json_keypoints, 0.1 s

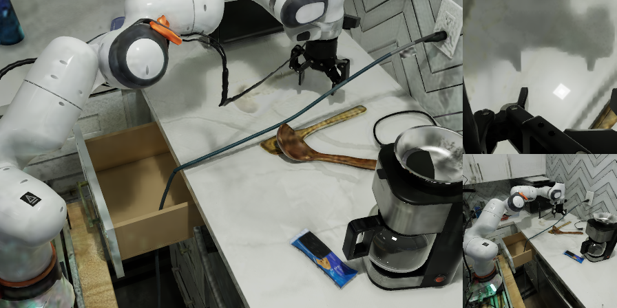R 744 255 48, 4 1 -100, 64 -77 2, 85. Camera 149 -748 940, 24 67 -70, 94 -34 0
{"arm": {"points": [739.3, 254.2, 167.7, 710.3, 295.0, 46.8, 777.3, 214.7, 48.9]}}

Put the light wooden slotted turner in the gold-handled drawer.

{"arm": {"points": [767.1, 227.6, 150.6, 748.9, 275.6, 29.4, 800.7, 180.8, 32.2]}}
